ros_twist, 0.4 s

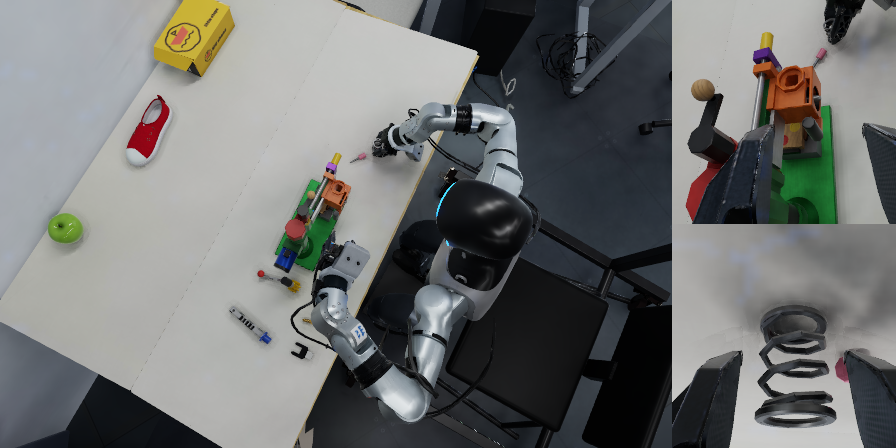R 292 -217 22, 49 10 -87, -21 98 -1, 44. L 230 106 279, 28 -83 -49, -93 -10 -36, 39. Camera 156 274 1159, 11 -21 -97, -88 -47 0

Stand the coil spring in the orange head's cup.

right_twist: {linear: {x: 0.001, y: 0.000, z: 0.000}, angular: {x: 0.00, y: 0.00, z: 0.00}}
right_gripper: {position: 0.045}
left_twist: {linear: {x: 0.000, y: 0.000, z: 0.000}, angular: {x: 0.00, y: 0.00, z: 0.00}}
left_gripper: {position: 0.040}
